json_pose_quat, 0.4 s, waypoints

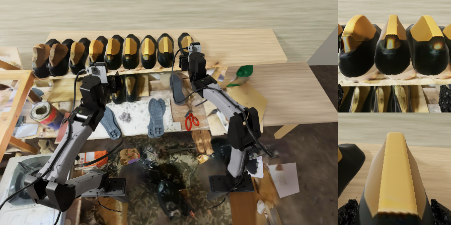R 556 -124 320, 98 5 -17, 5 -100 1, 71. L 391 250 366, 98 3 -19, 3 -100 -1, 94. Camera -162 -3 952, 52 -1 -85, -3 -100 0
{"right": {"position": [0.556, -0.124, 0.320], "rotation": [0.014, -0.763, -0.023, -0.646], "gripper": 0.071}, "left": {"position": [0.391, 0.250, 0.366], "rotation": [0.015, -0.772, -0.007, -0.635], "gripper": 0.094}}

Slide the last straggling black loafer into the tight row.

{"right": {"position": [0.558, -0.110, 0.312], "rotation": [0.013, -0.770, -0.018, -0.638], "gripper": 0.048}, "left": {"rotation": [0.016, -0.772, -0.008, -0.636]}}
